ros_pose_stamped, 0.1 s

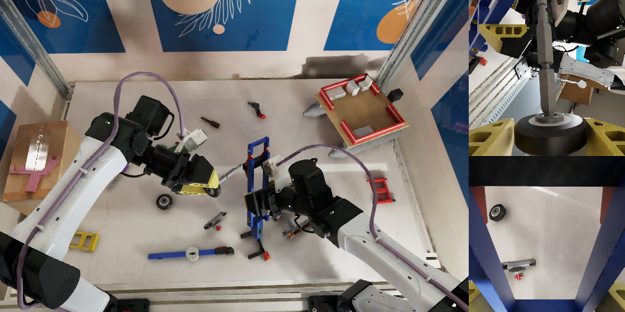R 270 -78 147, 45 65 -62, 56 -74 -37, 64. L 227 35 291, -30 -84 -45, -12 -43 89, 47. Camera -37 -10 905, 48 -1 -88, -2 -100 0
right_pose: {position: {x: 0.2697, y: -0.0779, z: 0.1473}, orientation: {x: -0.875, y: -0.210, z: -0.325, w: 0.292}}
right_gripper: {position: 0.0640}
left_pose: {position: {x: 0.2269, y: 0.0349, z: 0.2906}, orientation: {x: 0.841, y: -0.131, z: -0.096, w: 0.516}}
left_gripper: {position: 0.0475}

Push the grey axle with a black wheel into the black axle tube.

right_pose: {position: {x: 0.2739, y: -0.0710, z: 0.1807}, orientation: {x: -0.826, y: -0.255, z: -0.397, w: 0.308}}
right_gripper: {position: 0.0228}
left_pose: {position: {x: 0.2271, y: 0.0360, z: 0.2877}, orientation: {x: 0.842, y: -0.130, z: -0.096, w: 0.514}}
left_gripper: {position: 0.0040}
